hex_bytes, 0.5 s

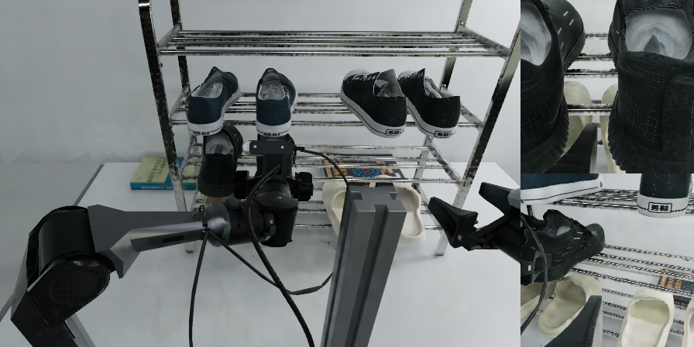R 301 321 416, -36 6 93, 93 0 36, 93. L 24 400 585, 0 32 95, 100 3 -1, 93. Camera 678, 0 56 83, 100 0 0

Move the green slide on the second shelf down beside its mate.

8008008008008008000008CF4FE57B5FD81A893000
